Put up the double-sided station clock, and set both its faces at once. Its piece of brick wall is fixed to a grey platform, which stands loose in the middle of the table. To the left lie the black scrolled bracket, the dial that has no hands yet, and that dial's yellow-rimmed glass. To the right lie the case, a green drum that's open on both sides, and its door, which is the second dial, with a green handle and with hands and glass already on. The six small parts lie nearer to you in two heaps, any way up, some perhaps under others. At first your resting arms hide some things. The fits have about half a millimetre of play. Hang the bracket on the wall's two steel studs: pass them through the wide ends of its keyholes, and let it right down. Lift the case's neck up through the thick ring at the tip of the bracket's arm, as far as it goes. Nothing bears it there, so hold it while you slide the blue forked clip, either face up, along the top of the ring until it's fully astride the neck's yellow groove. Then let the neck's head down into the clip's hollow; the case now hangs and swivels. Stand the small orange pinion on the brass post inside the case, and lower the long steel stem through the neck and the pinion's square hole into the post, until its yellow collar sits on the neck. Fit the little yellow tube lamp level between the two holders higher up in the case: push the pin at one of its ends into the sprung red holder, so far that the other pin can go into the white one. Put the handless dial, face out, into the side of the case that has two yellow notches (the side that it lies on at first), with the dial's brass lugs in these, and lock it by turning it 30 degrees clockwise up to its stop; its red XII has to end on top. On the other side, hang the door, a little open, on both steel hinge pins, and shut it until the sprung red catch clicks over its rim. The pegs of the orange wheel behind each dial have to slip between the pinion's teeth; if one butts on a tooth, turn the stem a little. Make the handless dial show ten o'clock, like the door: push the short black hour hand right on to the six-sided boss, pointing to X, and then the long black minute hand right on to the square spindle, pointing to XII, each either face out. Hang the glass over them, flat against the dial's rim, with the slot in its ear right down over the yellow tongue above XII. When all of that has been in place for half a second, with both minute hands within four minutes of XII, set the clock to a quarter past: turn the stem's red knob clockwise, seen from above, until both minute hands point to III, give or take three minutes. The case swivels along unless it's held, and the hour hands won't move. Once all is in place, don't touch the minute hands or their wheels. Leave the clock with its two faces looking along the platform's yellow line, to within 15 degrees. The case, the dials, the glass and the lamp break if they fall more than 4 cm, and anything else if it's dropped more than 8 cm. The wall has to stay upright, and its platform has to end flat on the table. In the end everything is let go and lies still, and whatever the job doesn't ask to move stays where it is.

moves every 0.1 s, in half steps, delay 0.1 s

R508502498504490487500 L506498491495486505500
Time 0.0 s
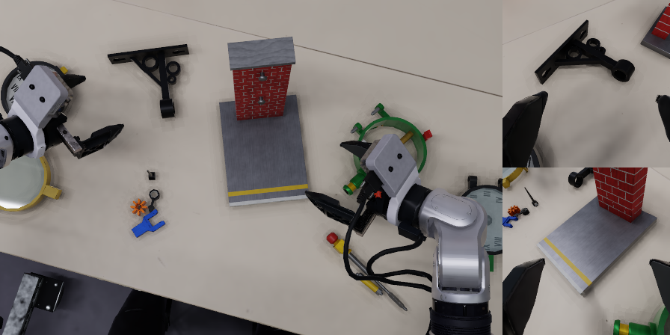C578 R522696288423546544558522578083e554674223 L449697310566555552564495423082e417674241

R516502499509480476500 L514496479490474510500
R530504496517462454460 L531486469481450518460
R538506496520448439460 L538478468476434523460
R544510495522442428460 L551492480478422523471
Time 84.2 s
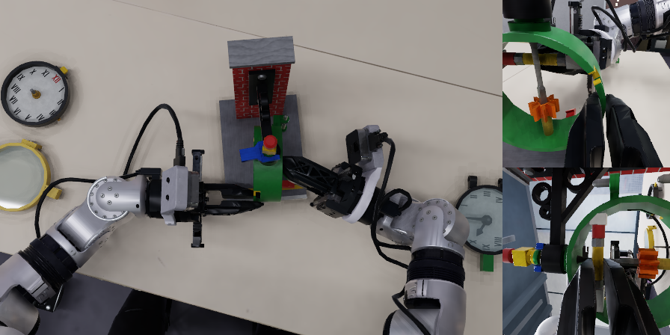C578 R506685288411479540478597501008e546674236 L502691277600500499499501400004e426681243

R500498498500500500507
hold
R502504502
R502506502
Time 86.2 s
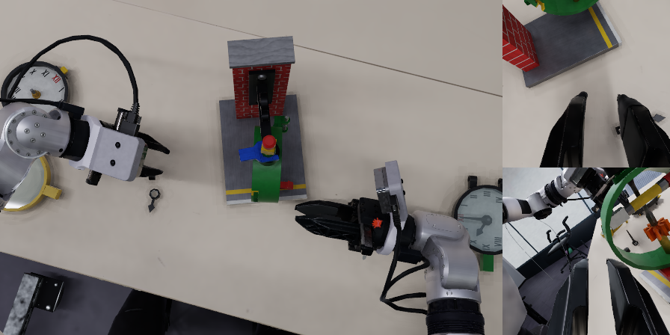C578 R512689271401493515509550586015e553676222 L466697293565576496466524409023e416658252

R498522502588492460500e500498508 L384522560535516583500
R498526509588494460500e499496515 L384520560535516585500
R497528517585492458500 L382516561537516584500
R495530524586492460500 L380514561537516584500
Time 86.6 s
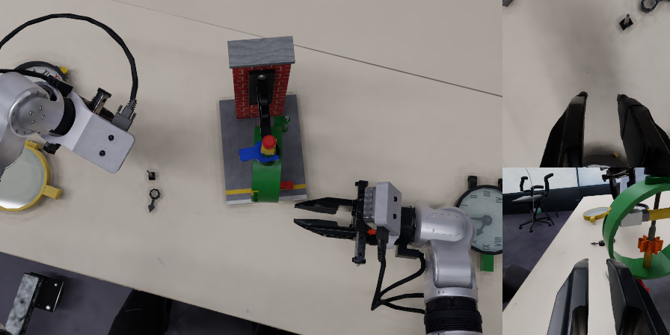C578 R511691273401507511511505599015e553676223 L450700301527596507447521418023e417653255

R495528526571494465500 L380512563537516584500
R498526523558496472500 L382508565539516584500
R501516516533498483500 L403504554533514571500
R501510506514498491500 L422500546528512556500
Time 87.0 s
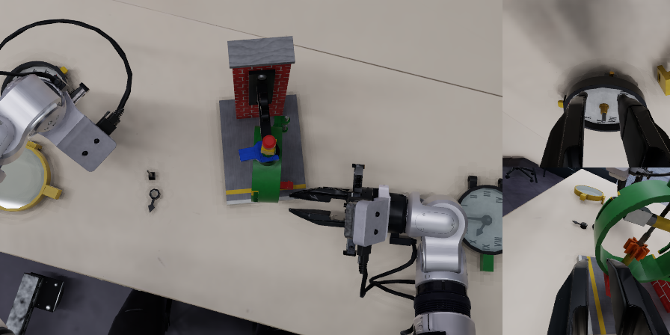C578 R510695277403519513505464593015e550676227 L431703310482595527431507428023e418652257

R502506500503498495500e509488506 L455494531517506531500
Re509488504 L475490519509502514500
L490490510505498505500
L496490509
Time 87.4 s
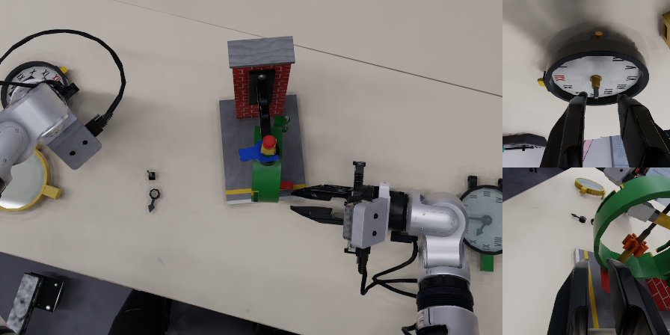C578 R511696277403521512503461592015e550675229 L424704314467587535426499432023e419653257

L496490509
L495492507
L495492505
L497494505
